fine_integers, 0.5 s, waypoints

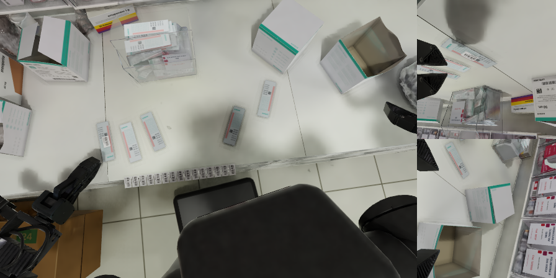R 272 -442 201, 76 31 -57, 38 -92 1, 103. L 283 324 73, 70 -57 -43, 34 -27 90, 11. Camera 165 28 695, 18 -4 -98, -22 -97 0
27196,-44151,20076,-25943,-5246,-13531,10300,28319,32388,7252,18629,8915,5541,1111

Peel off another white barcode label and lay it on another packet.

27196,-44151,20076,-25943,-5246,-13530,10300,18475,29690,4835,17247,7297,5624,1106
